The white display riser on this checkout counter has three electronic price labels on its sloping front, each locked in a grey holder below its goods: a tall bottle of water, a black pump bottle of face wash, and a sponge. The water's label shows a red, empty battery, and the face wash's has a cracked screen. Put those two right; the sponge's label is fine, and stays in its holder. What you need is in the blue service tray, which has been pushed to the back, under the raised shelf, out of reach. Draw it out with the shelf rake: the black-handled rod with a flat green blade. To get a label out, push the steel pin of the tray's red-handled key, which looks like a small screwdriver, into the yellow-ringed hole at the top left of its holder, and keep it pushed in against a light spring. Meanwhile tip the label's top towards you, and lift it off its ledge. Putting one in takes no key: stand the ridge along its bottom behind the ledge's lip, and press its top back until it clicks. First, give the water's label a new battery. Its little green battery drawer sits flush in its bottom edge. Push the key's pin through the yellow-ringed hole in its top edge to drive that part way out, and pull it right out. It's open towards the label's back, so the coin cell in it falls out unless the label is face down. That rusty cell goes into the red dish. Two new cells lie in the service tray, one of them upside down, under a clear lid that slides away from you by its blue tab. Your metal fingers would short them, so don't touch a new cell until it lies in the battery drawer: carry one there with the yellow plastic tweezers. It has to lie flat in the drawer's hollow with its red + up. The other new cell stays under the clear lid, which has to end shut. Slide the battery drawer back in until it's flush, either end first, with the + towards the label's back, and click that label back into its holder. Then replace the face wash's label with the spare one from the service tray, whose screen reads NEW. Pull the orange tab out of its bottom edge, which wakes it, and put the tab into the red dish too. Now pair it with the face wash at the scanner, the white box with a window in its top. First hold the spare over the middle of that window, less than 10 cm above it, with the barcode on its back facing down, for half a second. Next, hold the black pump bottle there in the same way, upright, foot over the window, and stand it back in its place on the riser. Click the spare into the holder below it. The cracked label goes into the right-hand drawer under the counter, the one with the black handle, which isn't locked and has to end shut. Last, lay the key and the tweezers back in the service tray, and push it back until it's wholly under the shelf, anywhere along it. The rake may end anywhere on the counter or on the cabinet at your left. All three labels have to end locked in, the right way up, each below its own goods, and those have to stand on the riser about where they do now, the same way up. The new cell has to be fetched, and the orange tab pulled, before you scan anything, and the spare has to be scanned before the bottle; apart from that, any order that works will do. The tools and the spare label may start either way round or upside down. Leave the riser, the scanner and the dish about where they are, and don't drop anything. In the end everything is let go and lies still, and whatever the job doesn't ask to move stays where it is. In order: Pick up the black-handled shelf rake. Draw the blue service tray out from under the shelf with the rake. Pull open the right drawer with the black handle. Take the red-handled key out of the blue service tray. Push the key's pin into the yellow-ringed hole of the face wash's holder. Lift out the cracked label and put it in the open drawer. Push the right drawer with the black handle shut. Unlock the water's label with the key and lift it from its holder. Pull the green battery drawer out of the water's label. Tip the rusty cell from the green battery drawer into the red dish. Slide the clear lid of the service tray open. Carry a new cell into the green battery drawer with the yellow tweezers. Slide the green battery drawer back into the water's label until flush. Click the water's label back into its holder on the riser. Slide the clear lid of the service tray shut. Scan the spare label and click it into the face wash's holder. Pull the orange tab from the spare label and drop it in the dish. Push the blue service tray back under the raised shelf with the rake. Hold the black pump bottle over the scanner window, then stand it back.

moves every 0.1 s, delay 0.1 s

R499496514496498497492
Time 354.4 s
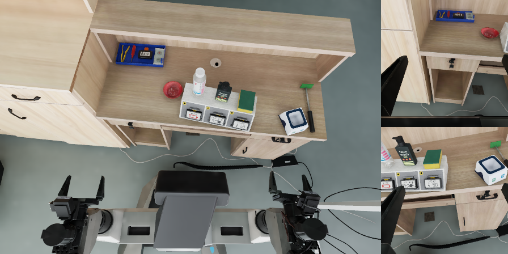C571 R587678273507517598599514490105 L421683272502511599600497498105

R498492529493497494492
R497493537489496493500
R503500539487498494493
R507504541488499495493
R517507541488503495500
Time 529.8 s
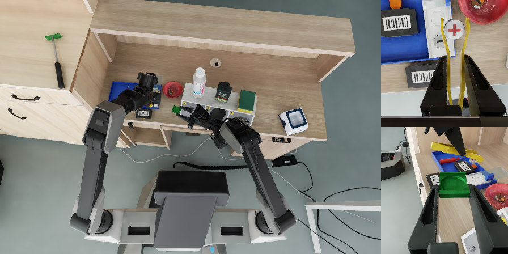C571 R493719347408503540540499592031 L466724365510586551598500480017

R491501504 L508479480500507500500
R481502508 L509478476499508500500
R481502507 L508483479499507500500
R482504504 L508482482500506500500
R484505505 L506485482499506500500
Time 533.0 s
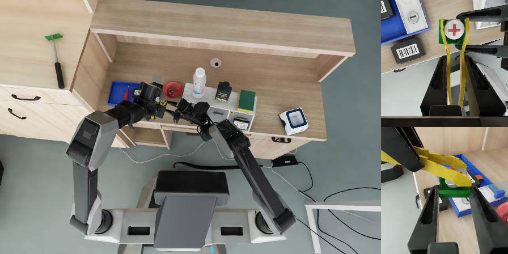C571 R477719354408503540540499592031 L474712348520586547592500462017

hold
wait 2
L499501500
L498503500
L498504499
L497504499
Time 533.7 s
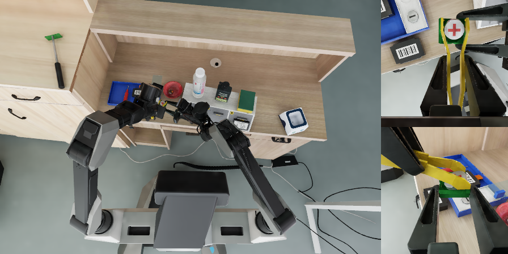C571 R477719354408503540540499592031 L474713347520586548592500462017

L498502499
L498501500
L499500500500500500504
hold
hold
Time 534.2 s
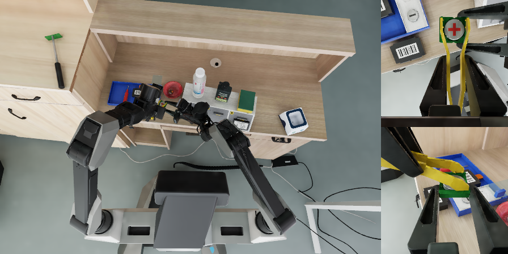C571 R477720354408503540540500592031 L473714347520586548592500462018

hold
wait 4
L500495500
L500491500
L496487500
L492482501
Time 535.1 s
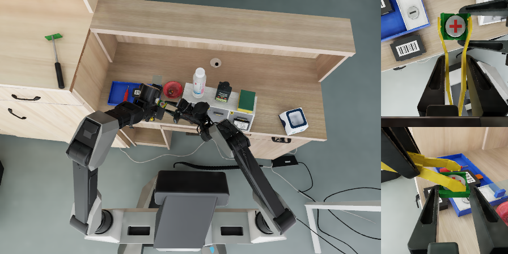C571 R477720354408503540540500592031 L473714347519587546592500462021

L486480500
L483480498
L489487498
L495494499
hold
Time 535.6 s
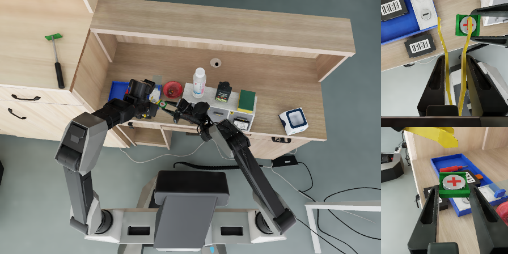C571 R477720354408503540540500592031 L467706347519585549593501462021

hold
hold
R509499497 L490507507501499499500
R519498493 L480515515502497499500
R525498491 L471521520503495500500
R519496497 L481516512501497500500
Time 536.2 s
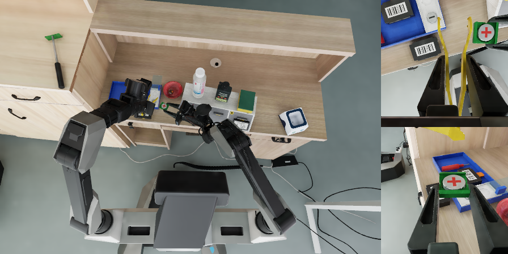C571 R480720351408503539539500592031 L463708351519584551593500464021

R518492497500499499490 L481515511501497499500
R521490494500498499490 L478515516503497499500
R525487493500498499490 L471519520504495500500
R518489498 L480515512501497500500
R517486497500497498490 L482514511501497499500
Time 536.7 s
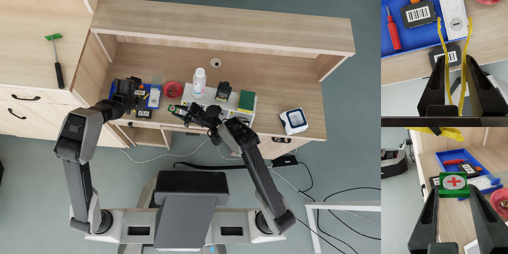C571 R488718348407505537537500593031 L453715358517581555595501469021

R519483494500495497490 L479514517503497499500
R523479494499495497490 L472517522505495499500
R517483499 L480515513502496500500
R516483498500498499490 L481514512502497500500
R519483494500495497490 L479514516503497499500
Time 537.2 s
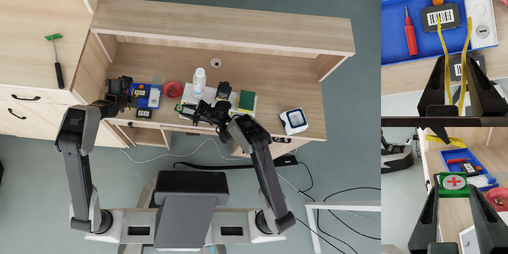C571 R497711345405508530530499595031 L443723365515579559597501474021

R523479493499494497490 L471517521504496499500
R517481499 L480514514502497500500
R517482498500498498490 L482512514502497500500
R519484494500496497490 L480514518504497499500
R523479493499495497490 L472515523505496499500
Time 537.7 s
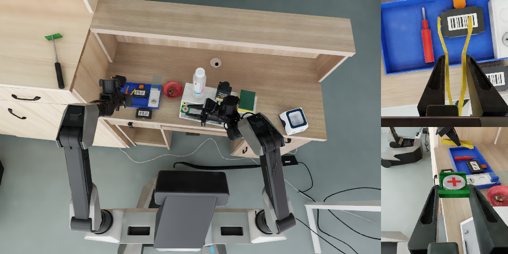C571 R503706342403512523523498597031 L434729370513578562598501478021

R517482498 L479514513502496500500
R516482498500498499490 L481513513502497500500
R519481494500495498490 L479513518504497499500
R523478493500495497490 L471514524506496499500
R516481499 L479514513502496500500
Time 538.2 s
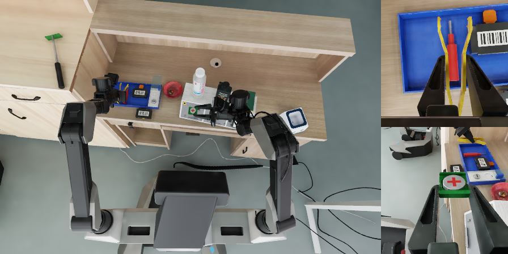C571 R512699338402518513513499599031 L423736380511573568599501484021

R516480498501497499490 L484515511502497500500
R518483495500495498490 L487514513503498499500
R520481496499497498490 L484513515504497499500
R516482498500498498490 L485515510501497499500
R509489499 L492513506
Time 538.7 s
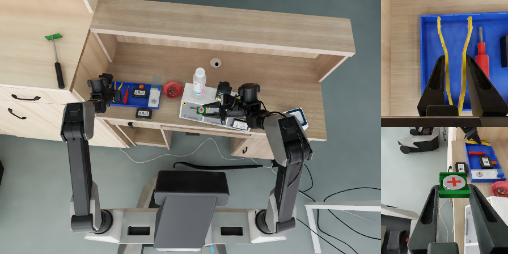C571 R519692335403521507506499600031 L415743386508570571599501488021

R504494501 L498510504
R502498500 L500510502
L500510502
L500508502
L500504502
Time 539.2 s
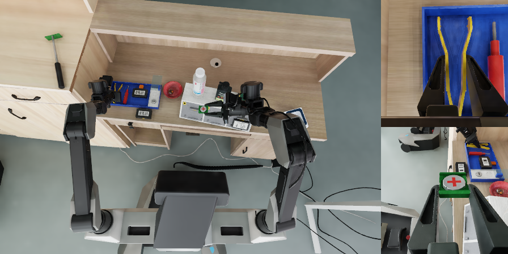C571 R521690335403522506506498600031 L413749386508570571599500489021

L500504502
L500505502
L500506502
L500504502501500500508
L500500502501500500508
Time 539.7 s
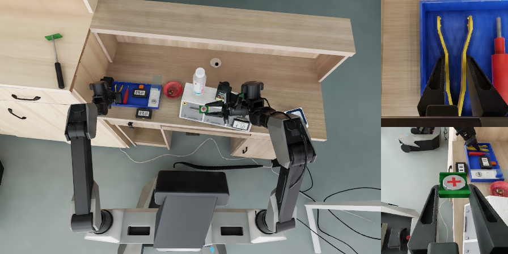C571 R521690335403522506506499600031 L413751387508570571599500489022

hold
hold
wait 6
L500487498
L500474496
L511474488500500500512
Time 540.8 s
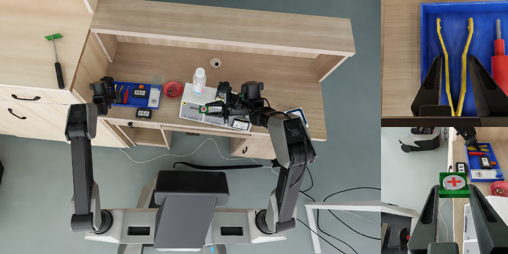C571 R521690335403522506506499600031 L413750387508570571599500489028

L522480481501499500512
L524493480499500500507
L529501478498501500515
L527502476498500500515
L527503475498500500509
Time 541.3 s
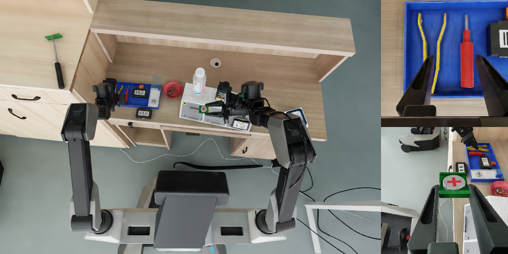C571 R521690335403522506506499600031 L421744379507570572600500490049

L531500475499501500516
L531501474500501500515
L529501475499501500509
L529501474499500500516
L528500475499500500515
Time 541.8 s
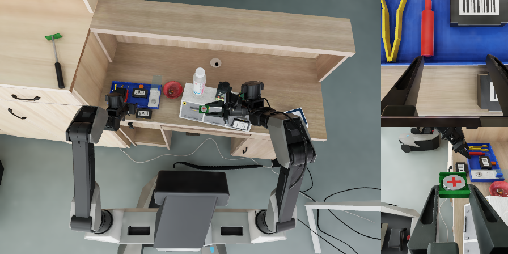C571 R521690335403522506506499600031 L433744368507570571600500491072

L528501476499501500509
L518501484
L515500487499501500515
L513499488500500500515
L514499488500500500508
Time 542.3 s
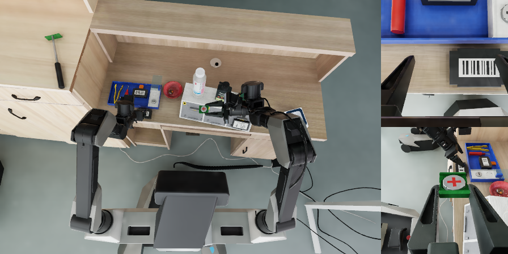C571 R521690335403522506506499600031 L442745360507571570600499491093

L513500489
L510500491
L509499492
L508500492
L508499493
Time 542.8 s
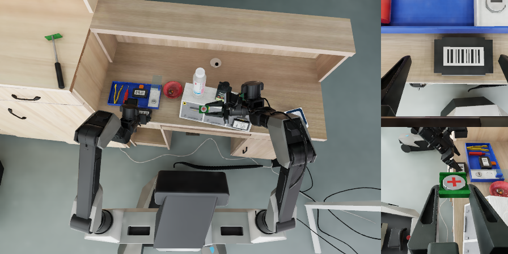C571 R521690335403522506506499600031 L447745356507571570600499491098

L508499493
L506499494
L504499496
L502499498
L501499499
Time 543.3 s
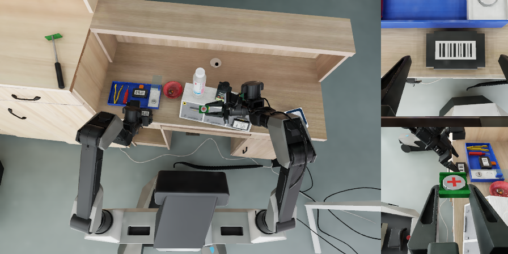C571 R521690335403522506506499600031 L449745354507571570600499491098

L502499498
L502499498
L501499499
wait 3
L500506505499500500492
L501510510499500500493
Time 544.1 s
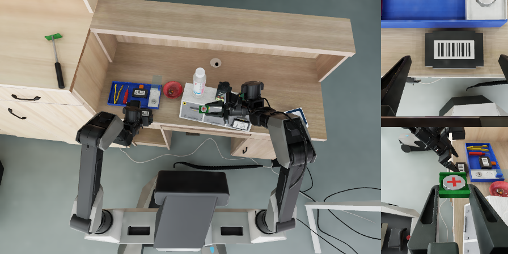C571 R521690335403522506506499600031 L449745353507571570600499491096

L501511513
L500512511500501501500
L499510509
L498508507
L498507506
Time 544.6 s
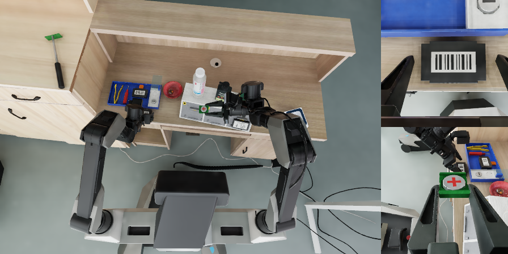C571 R521690335403522506506499600031 L450748358507570571600500491091

L498507507
L499508507
L499508506
L499505504499500500460
L498503502499500500460
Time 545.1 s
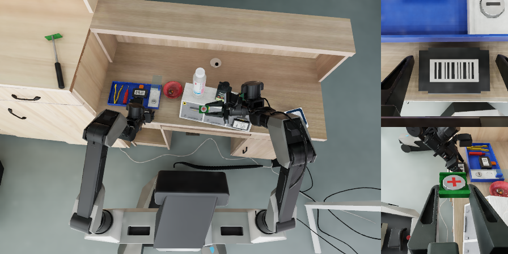C571 R521690335403522506506499600031 L450751360507571570600500491085

L498501502500500500460
L498501502500500500460
L498501501500500500460
L498501501500500500460
L498501501
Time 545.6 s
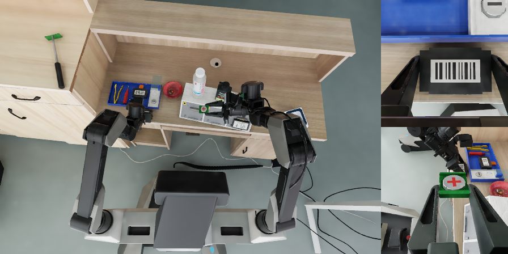C571 R521690335403522506506499600031 L450751360507571570600500491075

hold
hold
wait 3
L502486497500502500490
L504472494
L504470495501502499490
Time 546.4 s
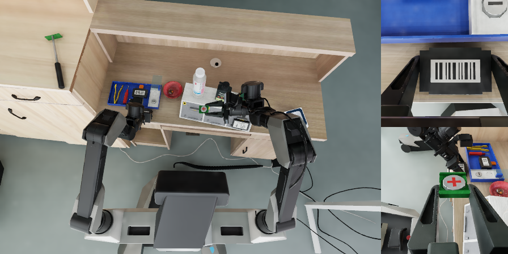C571 R521690335403522506506499600031 L450750360507572569599500489075

L513467496503509498490
L521470491502517498490
L525470489502519498490
L525469491503519497490
L526471491503519497490
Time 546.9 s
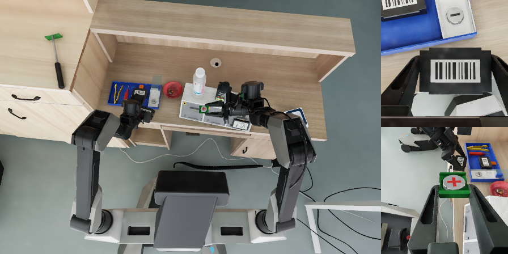C571 R521690335403522506506499600031 L457737356524570567595498468075

L525472491503519498490
L526472491503519498490
L526472491503519497490
L526471493504520497490
L525470493504520497490
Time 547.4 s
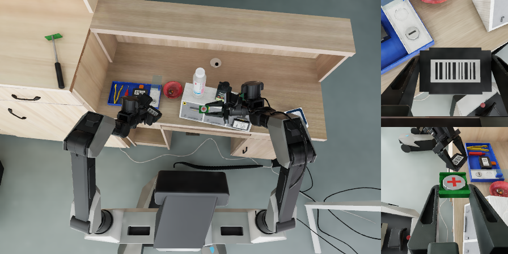C571 R521690335403522506506499600031 L468727350548568556578495438075

R494502500 L525470493504519497490
R488504500499500500490 L526470493504519497490
R485505499 L526470492503519497490
R484507498 L526470492503519498490
R490506499 L526471493504519497490
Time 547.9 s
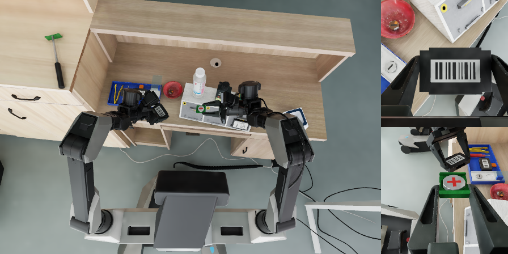C571 R518690336403521506506499600031 L478717346566564540555495417075

R495504499 L526472492504520497490
R499503500 L525472492503520497490
R499502500 L526472492502519497490
R499502500 L526473492503519497490
R499502500 L526475491503520498490
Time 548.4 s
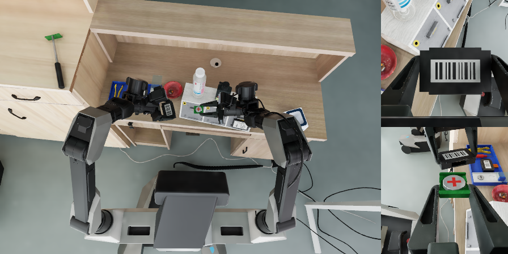C571 R516691335403522506506499600031 L489704342579559518524497403075

R499502500 L518483495502512499490
L517484496502509498490
L517485494501510498490
L519485494502511498490
L515488496502508499490
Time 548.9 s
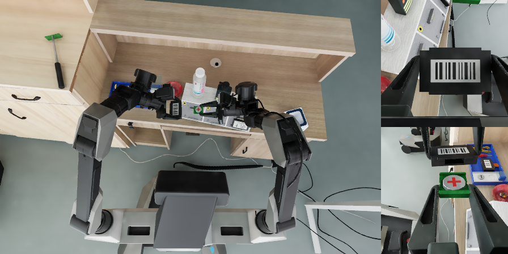C571 R516691335403522506506500600031 L497697338582557500501498400075

L513492497501504499490
L512495498
L512497497
L512497497500502500490
L511496498
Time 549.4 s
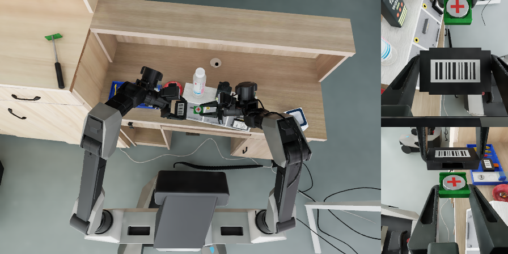C571 R516691335403522506506500600031 L502694337583556494494499400075

L511497498
L510497497
L508497497
L505497498
L503497499
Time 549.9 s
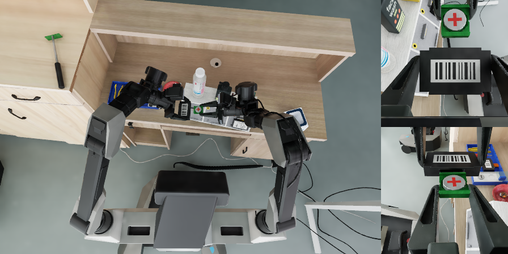C571 R516691335403522506506500600031 L505694336583556493492499400075

L502498499
L502498499
L502498499
L502499499
hold
hold
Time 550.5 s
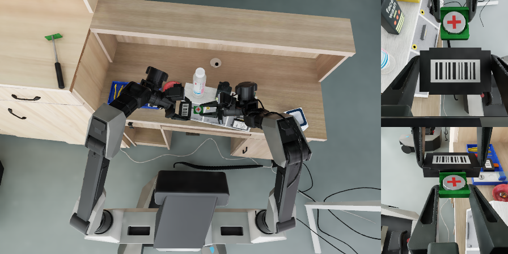C571 R516691335403522506506500600031 L506694336583556493492499400075

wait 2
R499502500
R497503500499501501490
R497505500
R497506499499501501490
R498504499
